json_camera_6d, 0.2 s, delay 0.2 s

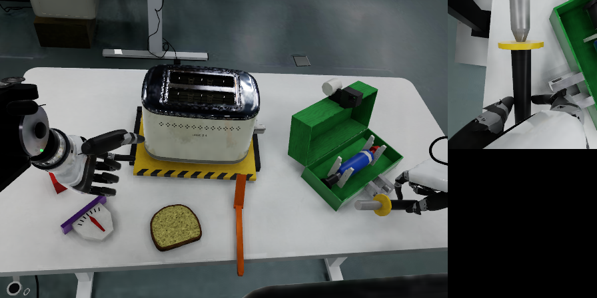R 373 116 774, -36 67 64, -23 -73 64, 18, tips 19 132 183, 23 172 204, 3 129 154, -17 138 147, -37 148 142. L -147 6 630, 75 -17 64, -46 56 69, 45, tips -27 98 198, -31 176 207, -4 124 152, 14 136 145, 32 148 139. Camera 690, 12 -63 -77
{"right": {"position": [0.373, 0.116, 0.774], "rotation": [-0.904, -0.081, -0.421, -0.232, -0.733, 0.639], "gripper": 0.018, "thumb": [0.019, 0.132, 0.183], "index": [0.023, 0.172, 0.204], "middle": [0.003, 0.129, 0.154], "ring": [-0.017, 0.138, 0.147], "little": [-0.037, 0.148, 0.142]}, "left": {"position": [-0.147, 0.006, 0.630], "rotation": [0.473, 0.811, -0.344, -0.463, 0.560, 0.687], "gripper": 0.045, "thumb": [-0.027, 0.098, 0.198], "index": [-0.031, 0.176, 0.207], "middle": [-0.004, 0.124, 0.152], "ring": [0.014, 0.136, 0.145], "little": [0.032, 0.148, 0.139]}}

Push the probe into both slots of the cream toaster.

{"right": {"position": [0.384, 0.148, 0.808], "rotation": [-0.928, 0.083, -0.364, -0.295, -0.760, 0.579], "gripper": 0.000, "thumb": [0.019, 0.132, 0.183], "index": [0.023, 0.172, 0.204], "middle": [0.003, 0.129, 0.154], "ring": [-0.017, 0.138, 0.147], "little": [-0.037, 0.148, 0.142]}, "left": {"position": [-0.147, 0.006, 0.630], "rotation": [0.472, 0.812, -0.344, -0.463, 0.560, 0.687], "gripper": 0.044, "thumb": [-0.027, 0.098, 0.198], "index": [-0.031, 0.176, 0.207], "middle": [-0.004, 0.124, 0.152], "ring": [0.014, 0.136, 0.145], "little": [0.032, 0.148, 0.139]}}
